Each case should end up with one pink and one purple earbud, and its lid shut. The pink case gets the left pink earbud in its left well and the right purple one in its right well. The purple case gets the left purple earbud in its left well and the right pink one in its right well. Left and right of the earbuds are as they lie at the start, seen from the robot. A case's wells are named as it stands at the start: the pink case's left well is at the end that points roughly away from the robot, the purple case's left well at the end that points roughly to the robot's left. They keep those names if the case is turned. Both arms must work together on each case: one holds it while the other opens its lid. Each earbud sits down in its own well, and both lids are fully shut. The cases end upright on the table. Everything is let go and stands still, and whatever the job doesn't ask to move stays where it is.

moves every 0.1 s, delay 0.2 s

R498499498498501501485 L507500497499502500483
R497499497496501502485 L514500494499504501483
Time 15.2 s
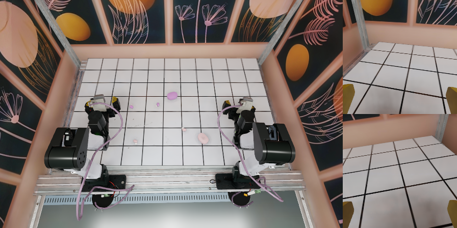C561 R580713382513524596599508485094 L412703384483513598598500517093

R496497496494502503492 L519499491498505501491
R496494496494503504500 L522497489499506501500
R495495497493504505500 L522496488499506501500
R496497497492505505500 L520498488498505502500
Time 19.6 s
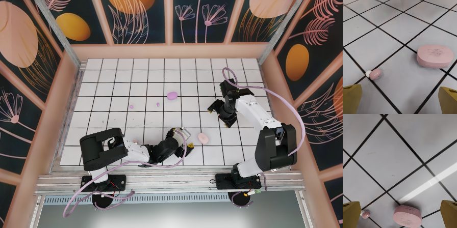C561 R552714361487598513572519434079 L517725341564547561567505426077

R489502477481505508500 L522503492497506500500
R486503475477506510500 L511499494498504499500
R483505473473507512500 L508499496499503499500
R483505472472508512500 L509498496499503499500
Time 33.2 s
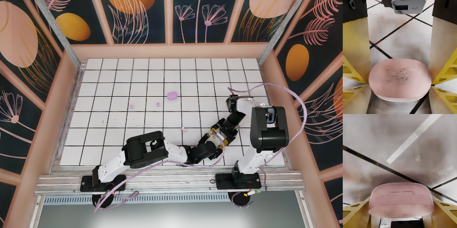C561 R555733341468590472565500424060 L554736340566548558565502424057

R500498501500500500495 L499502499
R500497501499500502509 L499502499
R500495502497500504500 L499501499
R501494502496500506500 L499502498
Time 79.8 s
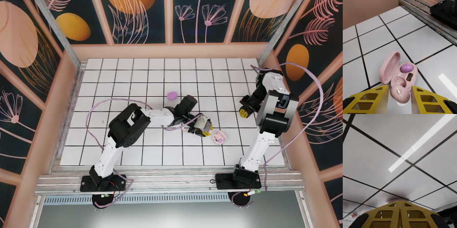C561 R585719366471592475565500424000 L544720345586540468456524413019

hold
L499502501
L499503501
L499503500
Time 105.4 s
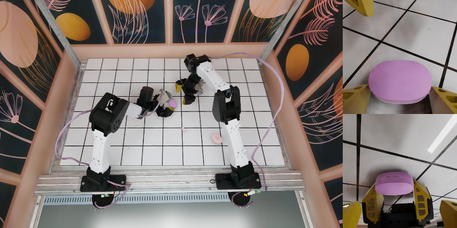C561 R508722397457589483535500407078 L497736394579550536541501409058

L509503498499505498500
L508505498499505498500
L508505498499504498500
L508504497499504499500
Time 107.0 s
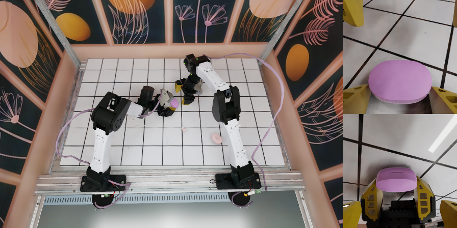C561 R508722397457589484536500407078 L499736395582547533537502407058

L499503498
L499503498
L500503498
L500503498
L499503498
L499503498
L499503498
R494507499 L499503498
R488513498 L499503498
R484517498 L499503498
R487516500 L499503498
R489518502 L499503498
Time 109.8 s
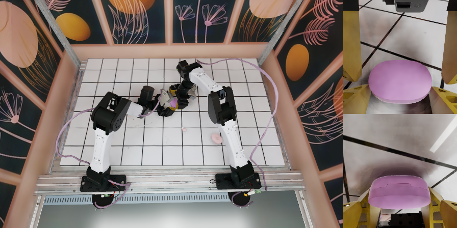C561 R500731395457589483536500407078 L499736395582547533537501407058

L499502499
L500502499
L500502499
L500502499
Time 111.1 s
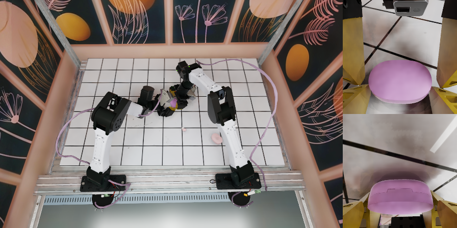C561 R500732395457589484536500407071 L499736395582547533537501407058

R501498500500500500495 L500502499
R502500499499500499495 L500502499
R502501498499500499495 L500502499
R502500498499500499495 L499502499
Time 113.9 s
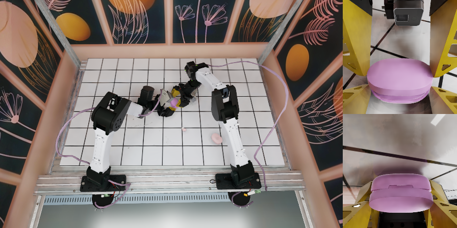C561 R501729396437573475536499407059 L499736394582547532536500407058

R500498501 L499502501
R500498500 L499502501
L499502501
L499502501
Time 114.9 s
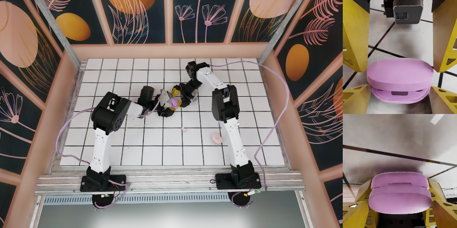C561 R502729395436572474537499407071 L499736394582547532536501407058

R497500501 L499502501
R497500501 L499501501
R496502501504500494500 L499502501
R496503501506500489500 L499502501
R496502502509500485500 L499502501
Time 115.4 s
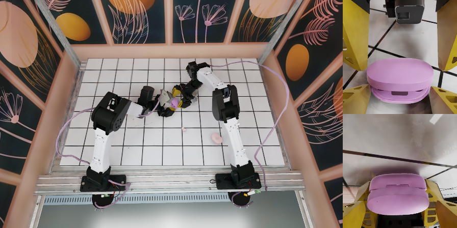C561 R503730395437573474536497407070 L499736394582547532536501407058

R493501500510499483500 L499502501
R493500500511499482500 L499502501
R495501502511500481500 L499502501
R498500504509501486495 L498502501
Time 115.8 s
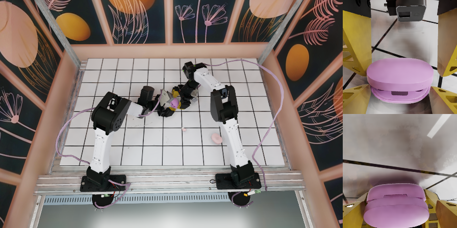C561 R501732394450584477537497407070 L499736394582547532536501407058

R499498504506501492495 L499501501
R500496504504501496495 L499502501
R499495502503500497495 L499502501
R499495502503500498495 L499502501
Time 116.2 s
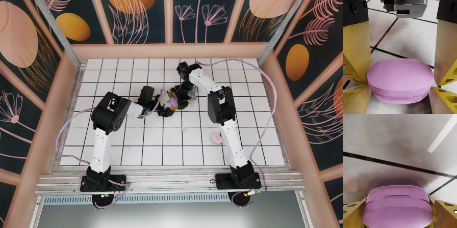C561 R501733395458589482536498407065 L499736394582547532535501407058

R499494501503500498495 L499502501
R499494500502500498495 L499501501
R499495499501500499495 L499502501
R499495499500500500495 L499502501
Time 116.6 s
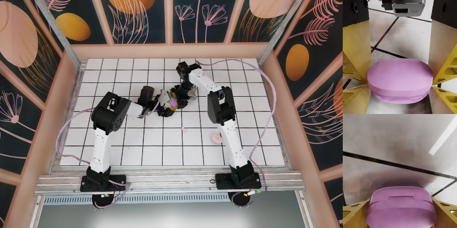C561 R501733395460590484536499407060 L499736394582547532535501406058

R499495499500500501495 L498502501
R500493500499500503509 L498502501
R501491500498500506500 L498502501
R503489501497500508500 L499502501
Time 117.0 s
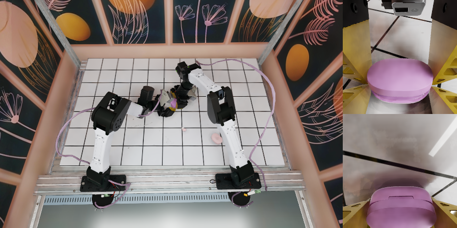C561 R501733395461591484536499407060 L499736394582547532535501406058

R504488501497499510500 L499502501
R504486500496499513500 L498502502
R505485501495499515500 L498502502
R506485502495499517500 L498502502
R507484504496499517500 L497502504500497501500
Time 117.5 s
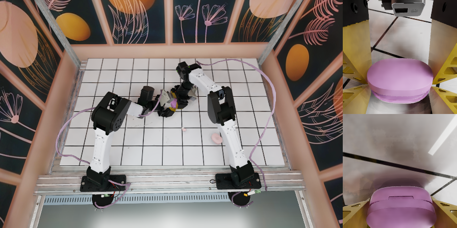C561 R501733395458589482535498407060 L500736393583547531534500406058

R508485506496499517500 L496502505501496502500
R508488507497499516500 L497501505501497501500
R508491506497499516500 L497501504501497501500
R507493506497499516500 L497501504500497501500
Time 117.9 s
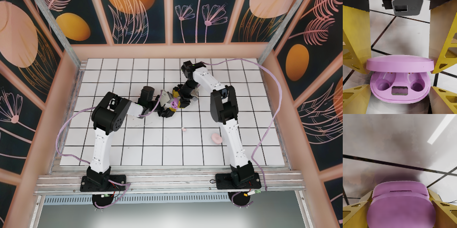C561 R504730395449583478535497407060 L500736393583547530534500406058

R506496506497499516500 L497501504500497501500
R506498506496499516500 L497501505500497501500
R504500506496500514500 L497501505500497501500
R503501506497500513500 L497501505500497501500
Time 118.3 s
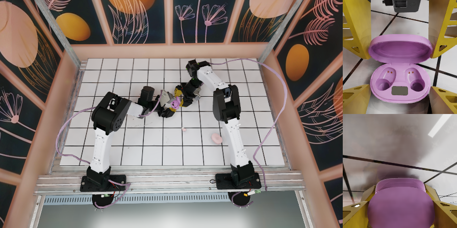C561 R506728396444579477536498407060 L500736393583547530534500406058

R501502505497500511500 L497501505500497501500
R501502505497500510500 L497501505500497501500
R501502505497501510500 L497501505500497501500
R501503505497501510500 L497501504500497501500
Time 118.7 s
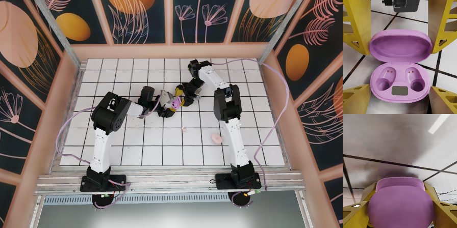C561 R506728396442578476537499407060 L500736393583547530533500406058

R500503505497501509500 L497501504500497501500
R500503505498501506500 L497501504500497501500
R500503504499501504500 L497501504501497501500
R500503504 L497501504501497501500
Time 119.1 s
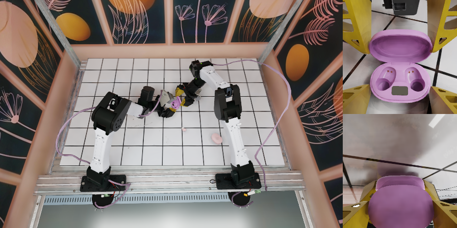C561 R507728396436572473537498407060 L500736393583547530534500406058

R500503504 L497501504501497501500
R500503504 L497501505501497501500
R500503504 L497501505501497501500
R500503504 L496501505501497502500
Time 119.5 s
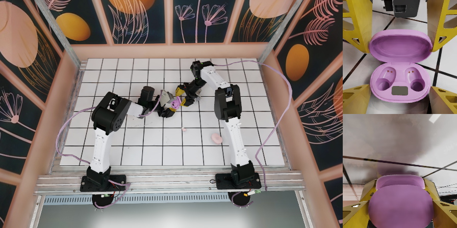C561 R507728396435571473537498407060 L500736393583547530534499406058

R500504503 L497501505501497501500
R500503503 L497501505501497501500
R500503502 L497501505501497501500
R500503502 L496501505501497502500
R500503502 L497501505501497502500
R500503502 L497501505501497501500
R500503502 L496501505501497501500
R500503502 L496501505501497501500
R500503502 L497501505501497502500
R500503502 L497501504501497502500
R500503502 L497501504501497501500
R500503502 L496501505501497501500
R500503502501500499519 L497501505501497501500
R500503502501500499519 L497501504501497502500
R500502498500500498511 L497501504501497501500
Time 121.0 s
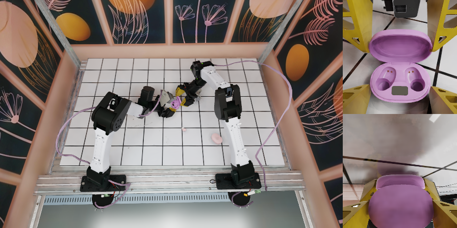C561 R507728397434571474536500407068 L500736393583547530534499406058

R499502492497499498500 L496501505501497501500
R499502492497499498500 L496501505501497501500
R499502492497499498500 L497501504501497501500
R503494493497499498500 L497501504501497501518
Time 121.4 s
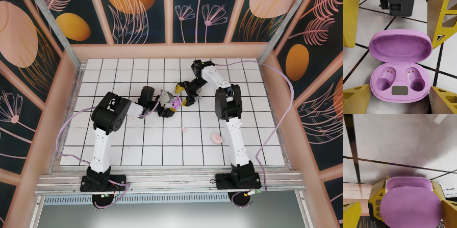C561 R507728399434571477535502406079 L500736393583547530534499406058

R507487495497499498500 L497501504501497501518
R509481497 L487489502501497502512
R511477496496499500500 L478478501501495502500
R513480490493499500500 L474469497500496502500
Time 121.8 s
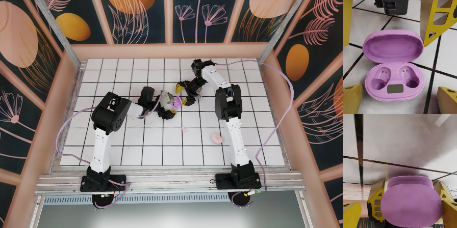C561 R507726401435573480535505407079 L500736392584546528532500405075

R520482488494499492500 L478463494500487501500
R525482487496499484500 L487456495503479499500
R532484488499499478500 L499454491507473498495
R538487488500499475500 L510451493510470496495
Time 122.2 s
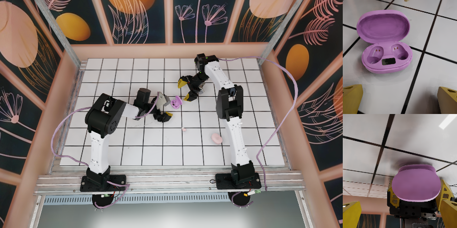C561 R512720404438576483534507406079 L492735384578555530539495408075

R543500486499500475500 L518449495512468494490
R547504488500500476500 L519447498513467492490
R536499488499500483495 L519446500514465490490
R522487493502499490495 L520444500515464489490
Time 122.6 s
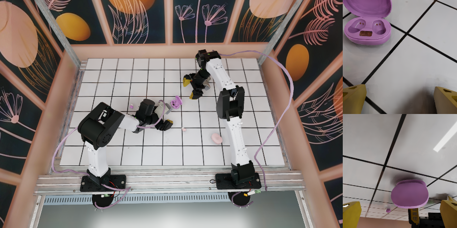C561 R522724404457589485535501406079 L493736372562564545560498420063

R509477495503498496490 L522443499516464487490
R503475494503498499490 L522443498516464487490
R501474493502498500490 L521444497516463486490
R501474493502498501490 L522445496515463485490
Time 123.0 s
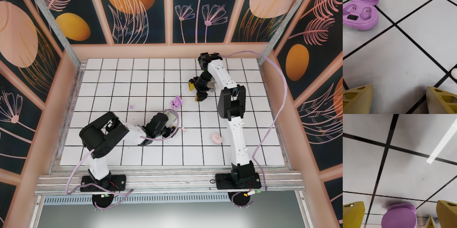C561 R527727404465592485534497406067 L498736363543565562579506439048

R500476492502498501490 L526445495514464484492
R501482492500498500490 L529448495514464483495
R501493491497499500490 L526448505514471481500
R501503492496499499490 L524450508514475479500
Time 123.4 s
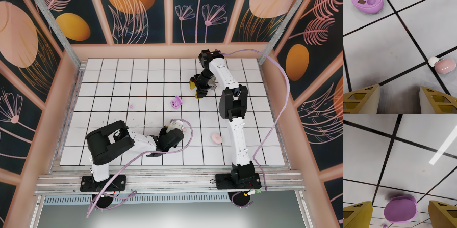C561 R527719404464593490535503406053 L501735353519564575591516463036

R501506495497500500490 L524451509514478479500
R500506498498500500490 L531452506513479478500
R500506499498500500490 L536453502513481478500
R499504500499500500490 L534454504512485477500
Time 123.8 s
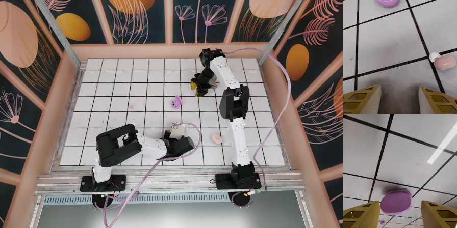C561 R527719402464593487535501406038 L500735351502560580596521481036

R499504500499500500490 L532457507512486477500
R500504501499500500490 L532460510512488477500
R500504501499500500490 L536461510512489477500
R500503501499500500490 L537461509511492477500
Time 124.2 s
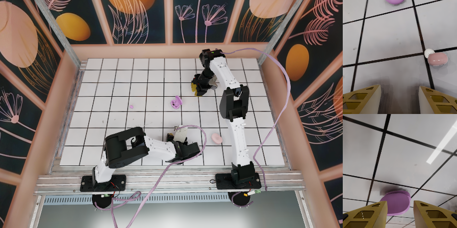C561 R527719402464592487535500406023 L502735349493558581597522493036

R499505501499500500491 L537463508510493478500
R500507500499500500492 L537464507510493478500
R500507499499500500494 L539466507510493478500
R500505499499500500495 L539468506509493478500
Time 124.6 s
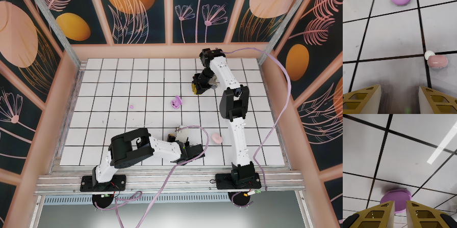C561 R527719402464592487535500406008 L503735348488556582598522499036

R500504499 L537468507509495478500
R500503500 L534468507508496478500
R500503500 L533468507508498479500
R499502500 L534468507507499479500
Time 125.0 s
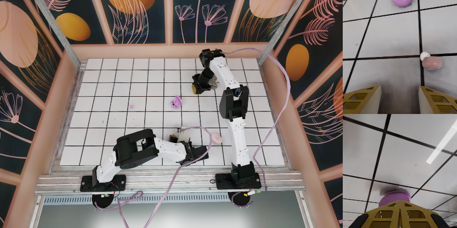C561 R527719402464592486535500406000 L504735348485554583598521504035

R499501501 L534468508507499479500
R499501502 L535468508507499479500
R499500502 L533470508507499480500
R499500502 L527473507506500483500
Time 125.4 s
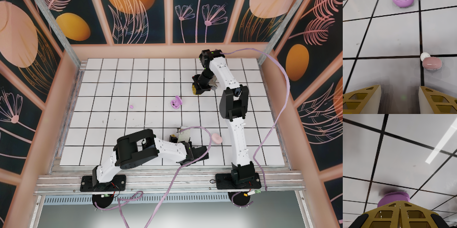C561 R527720402465592485535499407000 L505734348485554583598519505035

R499499502 L519479506506500486500
R500499502 L513482505505499489500
R499499502 L511484504504499491500
R499499502 L508488503502500493500
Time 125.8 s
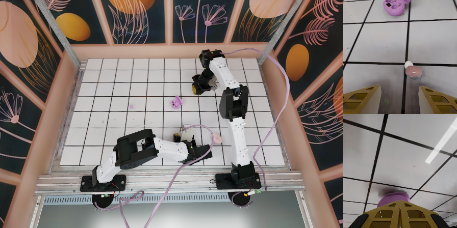C561 R527720402465592485535499407000 L510730349490552585599509506035

R499499502 L505493501501500496500
R500499502 L502497500
R500499502
R499499502 L499502500
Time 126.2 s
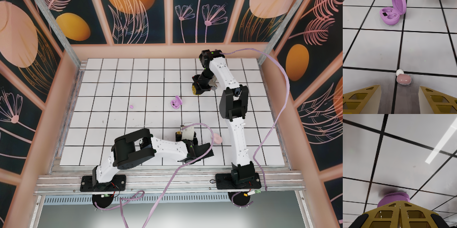C561 R527720402465592485535499407000 L512727350493551586600502506035

L499502500
L499502500
R500498501 L499502500
R500498501 L499502500
R500498501 L499502500
R499498501 L500502500
L500502500
hold
L499502500
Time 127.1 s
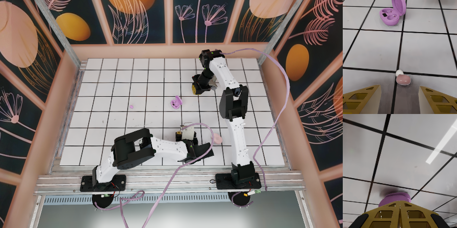C561 R527720403464592486535500407000 L513727350493551586600502506035

L499503499
L499503500
L499506501500501500500
L500509502500502501500
L499512502500503501500
L497516503499504502500
L495519503499504503500
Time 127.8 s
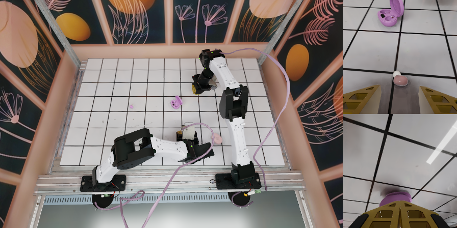C561 R527720403464592487535500407000 L514726350495550586600501505035

L496520503499505502500
L498520503498505501500
L497521504498505502500
L497520507498503501500
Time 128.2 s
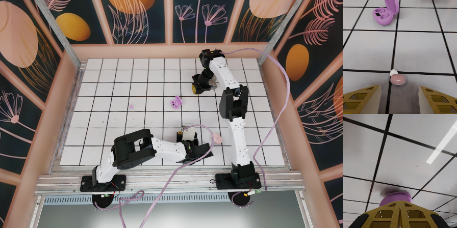C561 R527720403464592486535500407000 L514729350498549587600502501035

L496519509498502501500
L495520509498501502500
L493521508497501503500
L492523508497501503500
